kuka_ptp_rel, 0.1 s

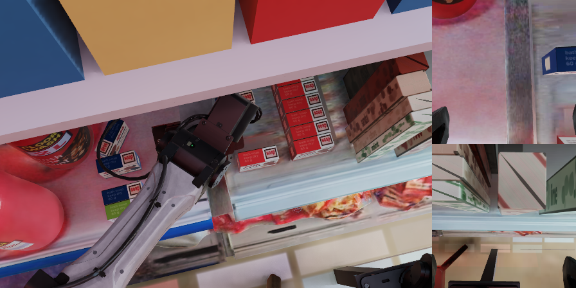R joints -22 64 91 -92 -10 -20, 192 -358 304, 44 0 -90, 0 -100 0, 98. L joints -47 112 89 -46 -23 -42, 357 26 110, 51 2 -86, 0 -100 -2, 97. Camera 130 41 885, 24 -6 -97, -23 -97 0

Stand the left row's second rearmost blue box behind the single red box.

L: PTP_REL {A1 0.47, A2 -1.60, A3 -2.02, A4 0.84, A5 -0.10, A6 0.26}
L: GRIP(97.9)
